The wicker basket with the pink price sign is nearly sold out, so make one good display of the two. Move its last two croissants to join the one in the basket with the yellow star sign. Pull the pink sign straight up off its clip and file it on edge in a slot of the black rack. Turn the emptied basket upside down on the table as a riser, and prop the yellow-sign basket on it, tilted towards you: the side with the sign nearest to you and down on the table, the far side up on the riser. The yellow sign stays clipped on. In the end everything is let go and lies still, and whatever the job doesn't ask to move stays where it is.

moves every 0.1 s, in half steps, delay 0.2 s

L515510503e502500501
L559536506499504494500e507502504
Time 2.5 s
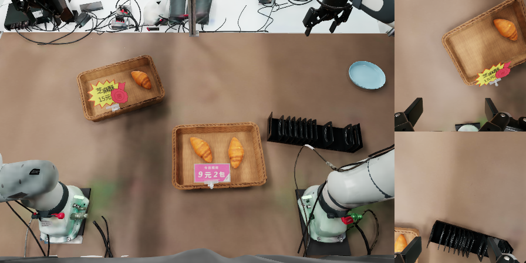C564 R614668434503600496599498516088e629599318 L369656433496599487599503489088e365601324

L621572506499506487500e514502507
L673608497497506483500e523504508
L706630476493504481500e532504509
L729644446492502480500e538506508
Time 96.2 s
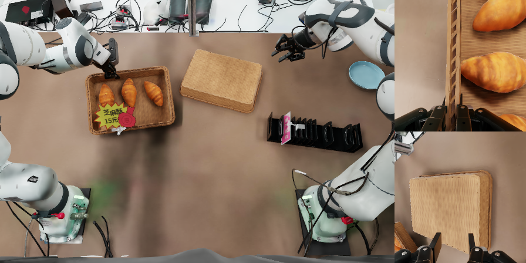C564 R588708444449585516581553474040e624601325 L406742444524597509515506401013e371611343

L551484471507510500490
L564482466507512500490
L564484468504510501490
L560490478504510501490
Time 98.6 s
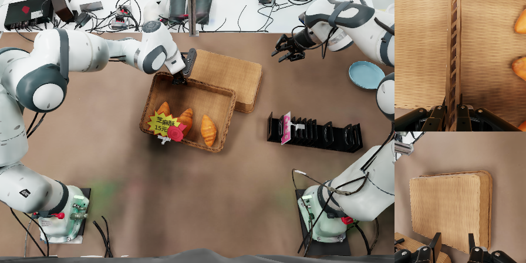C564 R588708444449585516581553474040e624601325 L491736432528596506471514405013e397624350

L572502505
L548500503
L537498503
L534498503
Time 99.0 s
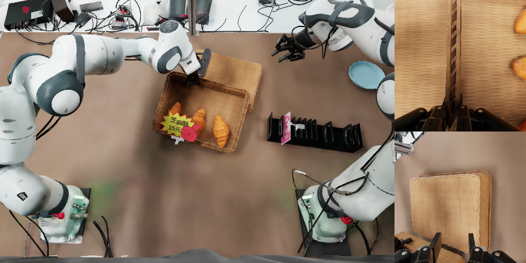C564 R588708444449585516581553474040e624601325 L505737432528596506471514405013e405631352

L540504505497500501490
L533512508
L514514514494500501490
L503512514
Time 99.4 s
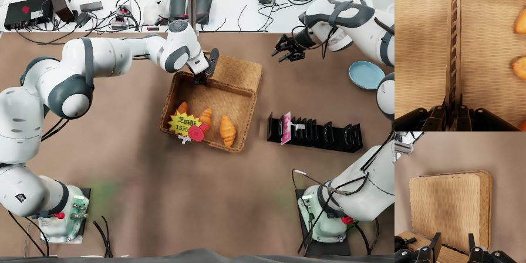C564 R588708444449585516581553474040e624601325 L512737432528596505471514405013e409636353

L504508508496502502490
L505506503
L504504501497500501523
L503502499498500499523
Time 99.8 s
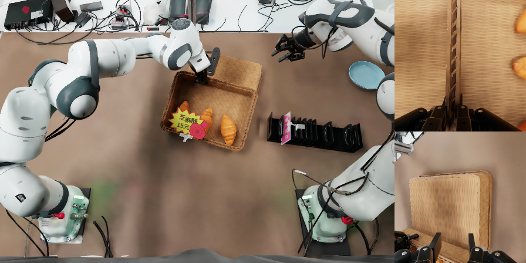C564 R588708444449585516581553474040e624601325 L513739435527596502470511405013e410641355

L503500499500500500523
L501502498500500500515
L501504498500500500506
L501504498
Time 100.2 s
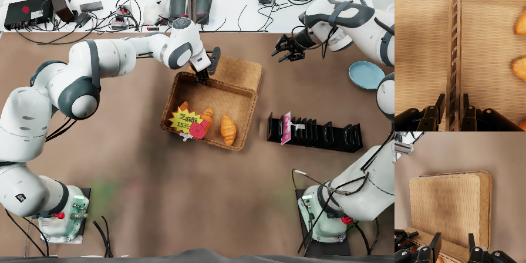C564 R588708444449585516581553474040e624601325 L513739435527596502470510405033e411642355

L501504498
hold
hold
hold
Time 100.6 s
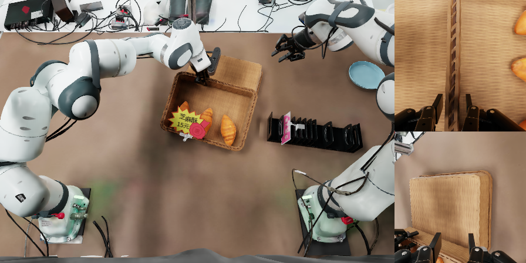C564 R588708444449585516581553474040e624601325 L513739435527596502470510405036e411642355

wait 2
L491470499
L481438499
L477400502499500502540
L482388505499500502540
L502392516498500499540
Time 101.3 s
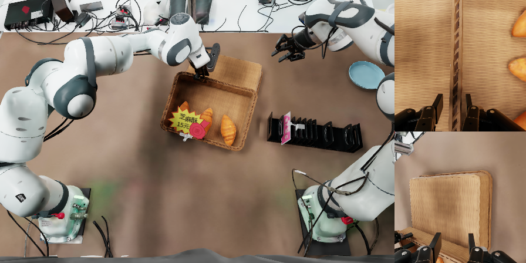C564 R588708444449585516581553474040e624601325 L512731435527596503471511405037e409638354

L512396522498500499540
L517404526497500501533
L516412523499500502524
L510454514501500503516
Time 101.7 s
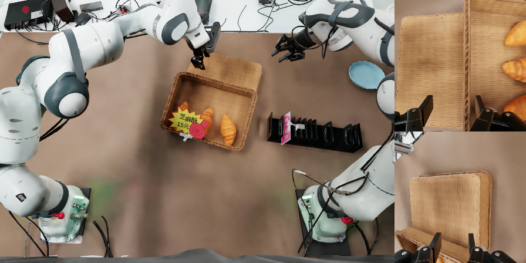C564 R588708444449585516581553474040e624601325 L512708439528596502470511405068e408635352

L501490506501500503507
L498508503
L498502503
L496498502
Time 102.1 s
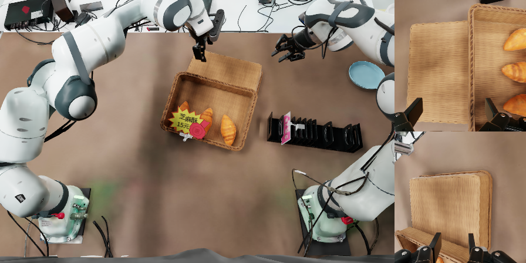C564 R588708444449585516581553474040e624601325 L514700440527596502470510405088e411639354

hold
hold
hold
hold
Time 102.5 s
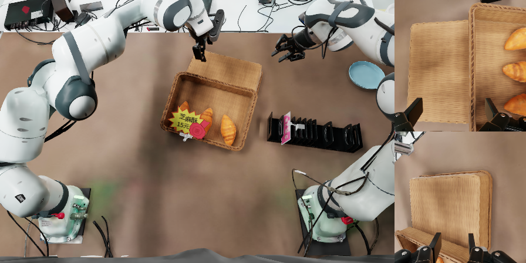C564 R588708444449585516581553474040e624601325 L514700441527596502470511405088e411640354

hold
hold
hold
hold
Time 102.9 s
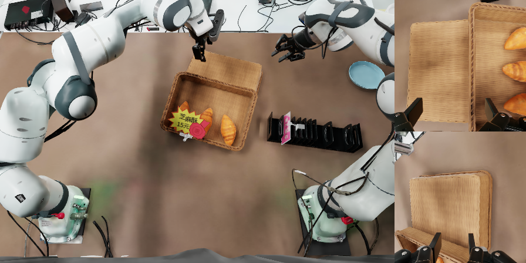C564 R588708444449585516581553474040e624601325 L513700441527596502470510405088e411639354

hold
hold
hold
hold
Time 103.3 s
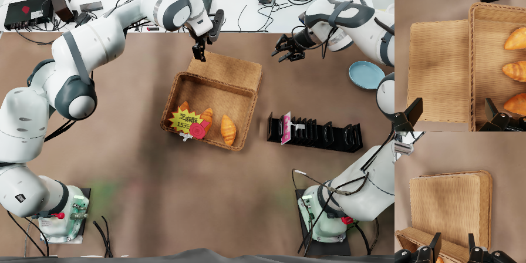C564 R588708444449585516581553474040e624601325 L513700441527596502470510405088e411639354

hold
hold
hold
hold
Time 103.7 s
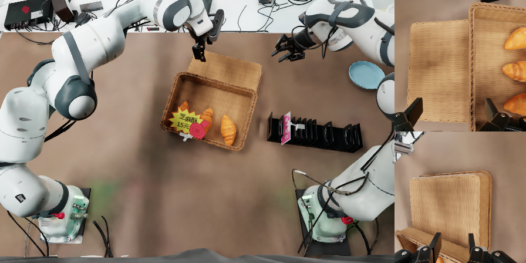C564 R588708444449585516581553474040e624601325 L513700441527596502470510405088e411639354

done
